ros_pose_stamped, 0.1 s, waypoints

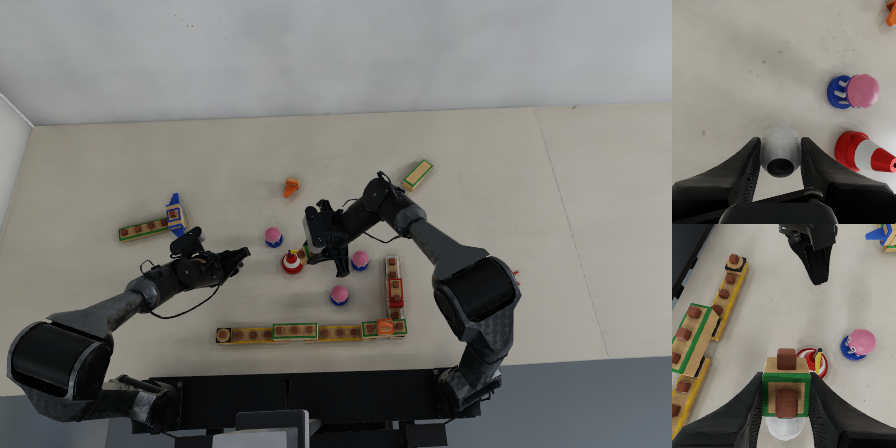R 273 -18 147, -15 62 -77, 98 21 -3, 31. L 277 167 66, 38 -27 -88, 31 -86 40, 30. Camera -40 -48 1013, 40 -3 -92, -5 -100 1
right_pose: {position: {x: 0.2727, y: -0.0177, z: 0.1465}, orientation: {x: -0.596, y: -0.729, z: -0.202, w: 0.271}}
right_gripper: {position: 0.0311}
left_pose: {position: {x: 0.2773, y: 0.1669, z: 0.0664}, orientation: {x: 0.951, y: 0.195, z: 0.164, w: 0.176}}
left_gripper: {position: 0.0295}

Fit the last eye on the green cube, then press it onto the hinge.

right_pose: {position: {x: 0.2785, y: -0.0153, z: 0.1527}, orientation: {x: -0.589, y: -0.736, z: -0.217, w: 0.254}}
right_gripper: {position: 0.0000}
left_pose: {position: {x: 0.2573, y: 0.1355, z: 0.0779}, orientation: {x: 0.951, y: 0.171, z: 0.088, w: 0.241}}
left_gripper: {position: 0.0000}
